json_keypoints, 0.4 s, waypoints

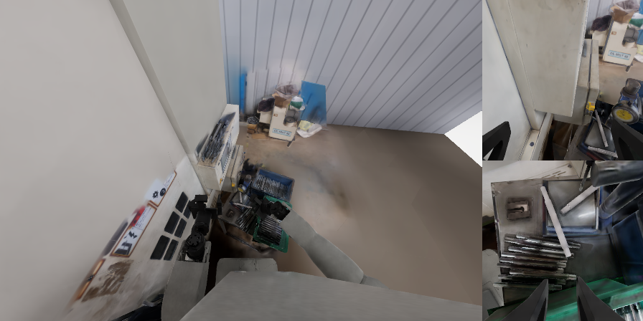R 425 -37 170, 35 42 -84, 82 -57 6, 25. L 398 204 396, 94 0 -34, 0 -100 1, 89. Base. Camera 158 60 995, 60 0 -80, 0 -100 1
{"right": {"points": [383.1, -87.6, 270.7, 406.9, -23.9, 169.2, 444.0, -50.0, 171.7]}, "left": {"points": [284.8, 204.9, 436.0, 397.9, 149.7, 396.2, 397.8, 259.1, 394.9]}, "base": [0.0, 0.0, 0.000]}

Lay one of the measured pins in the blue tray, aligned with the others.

{"right": {"points": [402.3, -35.1, 217.8, 416.3, 18.6, 109.0, 457.4, -0.5, 114.4]}, "left": {"points": [284.8, 204.9, 435.9, 397.8, 149.8, 396.0, 397.7, 259.0, 394.7]}, "base": [-0.3, -0.2, 0.000]}
